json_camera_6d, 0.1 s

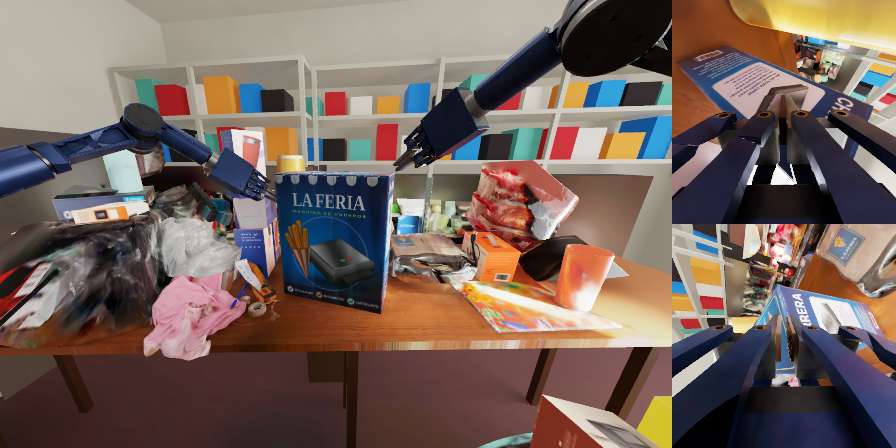R 156 -143 519, -40 28 87, 35 93 -14, 5. L -174 -74 644, 68 43 59, 24 -89 38, 0. Base. Camera 401, -1 -96 -28
{"right": {"position": [0.156, -0.143, 0.519], "rotation": [0.846, -0.252, 0.470, 0.352, 0.926, -0.135], "gripper": 0.005}, "left": {"position": [-0.174, -0.074, 0.644], "rotation": [-0.694, 0.116, 0.710, 0.238, -0.895, 0.378], "gripper": 0.000}, "base": [0.000, 0.000, 0.000]}

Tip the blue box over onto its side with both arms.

{"right": {"position": [0.161, -0.135, 0.515], "rotation": [0.883, -0.179, 0.435, 0.277, 0.945, -0.173], "gripper": 0.000}, "left": {"position": [-0.174, -0.074, 0.644], "rotation": [-0.695, 0.116, 0.709, 0.235, -0.896, 0.377], "gripper": 0.000}, "base": [0.000, 0.000, -0.001]}
